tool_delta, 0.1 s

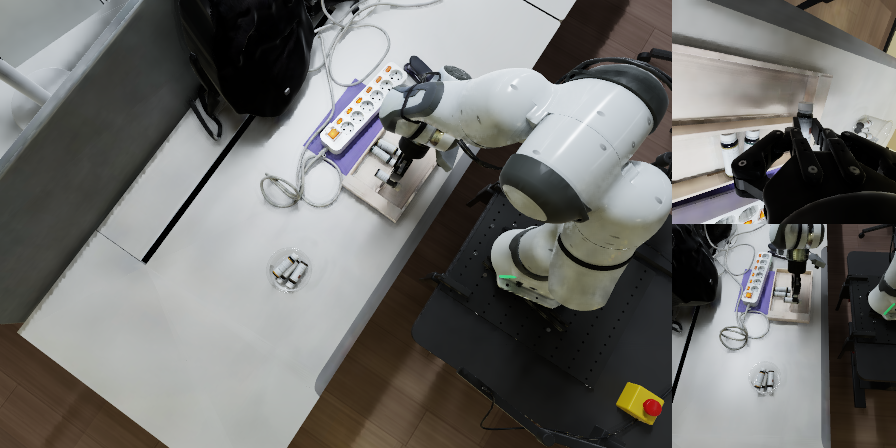R 152 1158 317, -30 85 -43, -37 -52 -77, 23. Camera 1231, 0 99 16, 100 0 0

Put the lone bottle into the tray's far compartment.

R448510505534485509477
